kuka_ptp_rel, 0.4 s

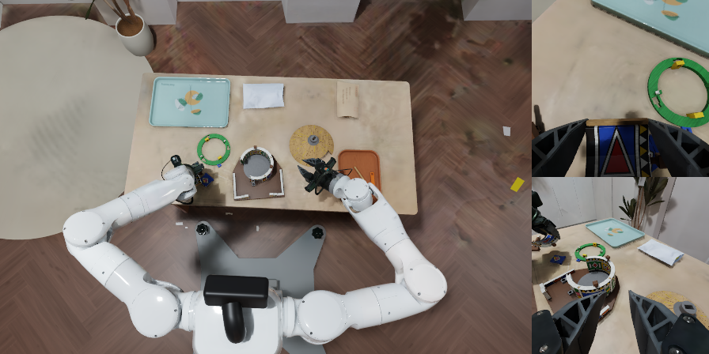R joints -16 -14 -6 -103 69 8 20, 482 -174 189, 54 68 -50, 79 -62 1, 24. L joints -4 -35 32 -104 -146 -4 56, 470 273 81, 43 17 -89, 47 -88 6, 64. Camera 112 -71 1398, 26 2 -97, 5 -100 -1

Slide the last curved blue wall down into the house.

R: PTP_REL {A1 -0.30, A2 -0.51, A3 -0.04, A4 -1.12, A5 0.20, A6 -1.31, A7 0.07}
L: PTP_REL {A1 -2.62, A2 0.59, A3 -1.60, A4 -3.32, A5 1.09, A6 7.42, A7 -2.64}
L: GRIP(22.1)
